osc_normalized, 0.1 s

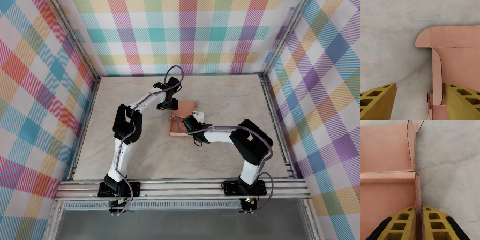R 333 -84 36, 66 -1 -75, -5 -100 -4, 6. L 443 75 74, 30 4 -95, -6 -100 -6, 62. Camera -162 0 963, 50 0 -86, -1 -100 -1

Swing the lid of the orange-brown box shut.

[0.000, 0.000, 0.000, 0.000, 0.000, 0.000, 1.00, 0.000, 0.000, 0.000, 0.005, 0.001, 0.002, -0.35]
